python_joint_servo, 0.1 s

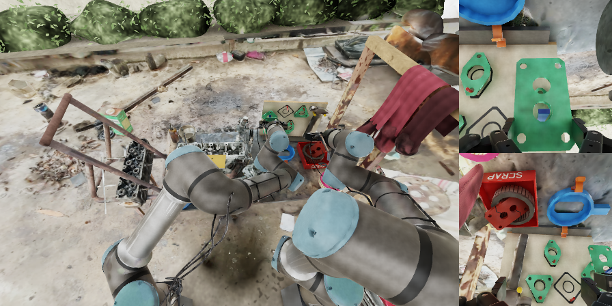R joints 54 -97 131 -170 -67 -21, 558 -419 271, 77 -7 -64, 9 100 0, 88. L joints 34 -41 72 -177 -49 -25, 746 -252 203, 89 -14 -43, 16 99 0, 70. Camera -43 26 924, 63 -4 -77, -8 -100 -2
right.servo_j([0.935, -1.690, 2.294, -2.974, -1.165, -0.367])
right.gripper.move(0.088)
left.servo_j([0.592, -0.707, 1.265, -3.085, -0.854, -0.430])
left.gripper.move(0.070)

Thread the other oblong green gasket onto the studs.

right.gripper.move(0.087)
left.servo_j([0.571, -0.744, 1.328, -3.105, -0.837, -0.446])
left.gripper.move(0.029)
